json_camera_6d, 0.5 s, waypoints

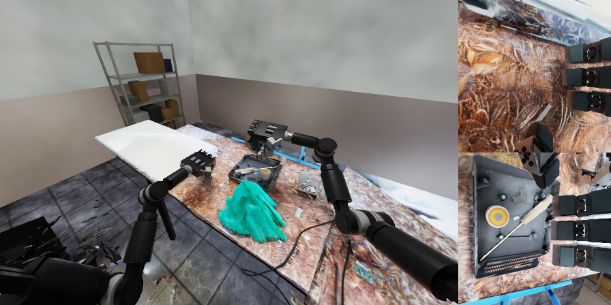R 132 9 763, 2 75 66, 40 60 -69, 18, tips -113 -70 126, -94 -93 123, -71 -111 123, -47 -128 115. L -123 149 813, -18 85 49, -20 -52 83, 46, tips -109 64 132, -112 116 128, -87 135 133, -64 154 125. Base. Camera 600, 0 -83 -55
{"right": {"position": [0.132, 0.009, 0.763], "rotation": [0.916, -0.280, 0.289, 0.402, 0.603, -0.689], "gripper": 0.018, "thumb": [-0.113, -0.070, 0.126], "index": [-0.094, -0.093, 0.123], "middle": [-0.071, -0.111, 0.123], "ring": [-0.047, -0.128, 0.115]}, "left": {"position": [-0.123, 0.149, 0.813], "rotation": [-0.963, -0.045, -0.266, -0.204, -0.523, 0.827], "gripper": 0.046, "thumb": [-0.109, 0.064, 0.132], "index": [-0.112, 0.116, 0.128], "middle": [-0.087, 0.135, 0.133], "ring": [-0.064, 0.154, 0.125]}, "base": [0.000, 0.000, 0.000]}

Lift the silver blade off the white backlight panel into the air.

{"right": {"position": [0.132, 0.009, 0.763], "rotation": [0.916, -0.279, 0.289, 0.401, 0.604, -0.688], "gripper": 0.018, "thumb": [-0.113, -0.070, 0.126], "index": [-0.095, -0.093, 0.123], "middle": [-0.071, -0.111, 0.123], "ring": [-0.047, -0.128, 0.115]}, "left": {"position": [-0.128, 0.144, 0.821], "rotation": [-0.961, -0.099, -0.259, -0.179, -0.491, 0.852], "gripper": 0.045, "thumb": [-0.109, 0.065, 0.132], "index": [-0.113, 0.117, 0.128], "middle": [-0.087, 0.135, 0.133], "ring": [-0.064, 0.154, 0.125]}, "base": [0.000, 0.000, -0.002]}
